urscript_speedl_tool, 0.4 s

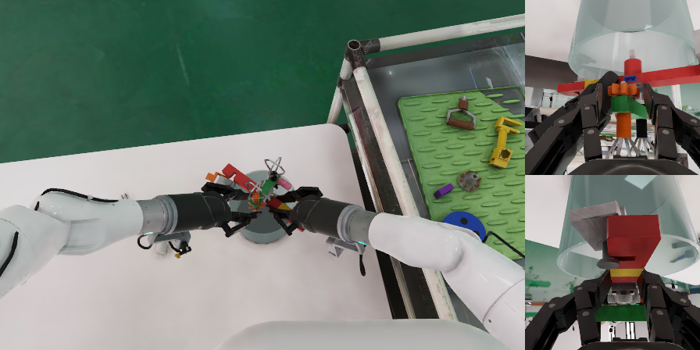R 29 897 318, -57 71 42, -63 -4 -78, 26. L -23 873 306, 63 71 32, -48 3 88, 44. Camera 1037, 0 92 40, 100 0 0

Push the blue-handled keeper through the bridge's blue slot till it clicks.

speedl(in_tool([0.000, 0.000, 0.000, 0.00, 0.00, 0.00]), a=5) # right
rq_move(255) # right
speedl(in_tool([0.001, -0.002, -0.015, 0.00, 0.00, 0.01]), a=5) # left
rq_move(137) # left
